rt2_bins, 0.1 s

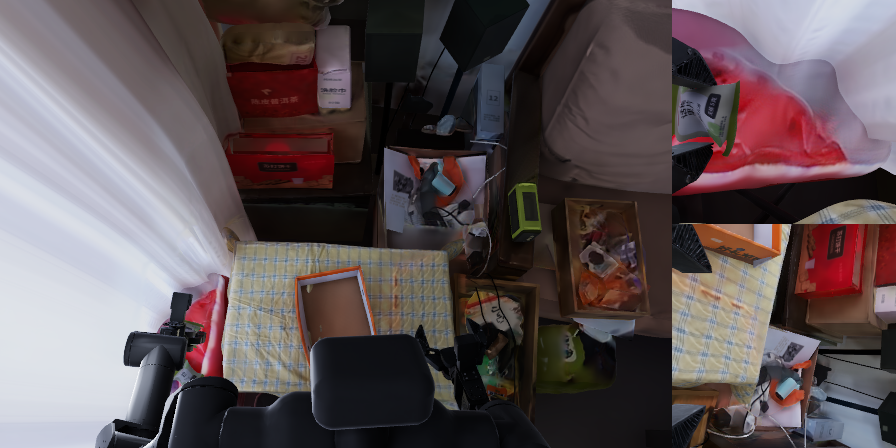R 268 -225 166, 81 14 -58, 18 -98 2, 108. L 247 448 -105, 25 4 -97, -8 -100 -6, 51. Camera 36 45 1410, 35 0 -94, 4 -100 1

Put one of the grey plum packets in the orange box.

0 128 128 128 128 128 128 0 127 128 139 128 127 128 230
